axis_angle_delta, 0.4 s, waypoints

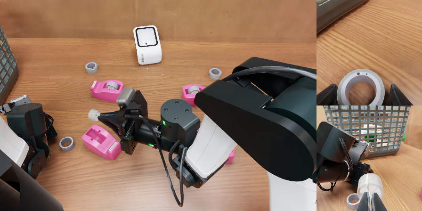R 272 100 129, 31 95 -1, 95 -31 -1, 3. L 334 339 14, 72 52 -46, 59 -81 0, 51. Camera -22 -31 545, 63 1 -78, 2 -100 0

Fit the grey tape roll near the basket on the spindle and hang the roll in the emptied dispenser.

right position: 0.0 0.0 0.0; gripper: 0.0
left position: -0.2 -0.1 -0.1; rotation: 0.26 0.94 -0.20 0.2; gripper: 5.2
